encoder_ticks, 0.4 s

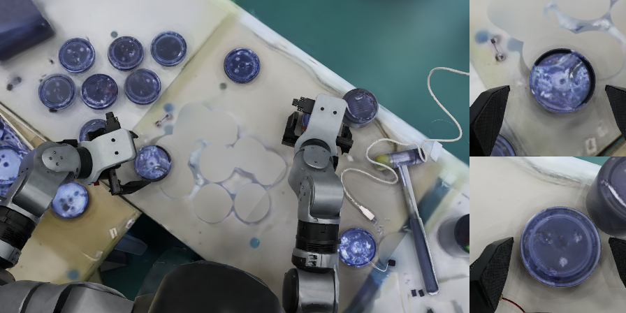R joints -42 9 -2 16 11 58 -24, 388 -59 17, 69 0 -72, 1 -100 1, 78. L joints 6 65 0 -9 -26 18 -51, 229 209 38, 38 -56 -73, -83 -56 0, 77. Camera 91 1 973, 20 6 -98, 30 -95 0
1572,2154,2025,2225,2176,2714,1775,78,2117,2790,2047,1950,1755,2258,1464,77

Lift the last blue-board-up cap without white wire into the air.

1543,2176,1988,2073,2195,2889,1725,78,2046,2732,1955,1989,1804,2267,1492,78
